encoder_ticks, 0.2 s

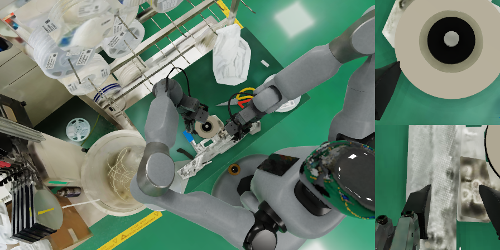R joints -100 -69 60 132 103 -13 -8, 284 -4 25, 4 41 -91, 100 -9 0, 49. L joints 130 70 -78 -83 -49 -32 72, 391 47 8, -46 -20 -87, -39 92 -1, 93. Camera 225 274 1176, 17 -15 -97, -66 -75 0
905,1258,2732,3546,3216,1904,1952,49,3522,2849,1162,1108,1490,1685,2864,93

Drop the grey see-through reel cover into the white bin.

901,1257,2731,3546,3214,1906,1955,50,3513,2847,1162,1095,1498,1695,2857,66
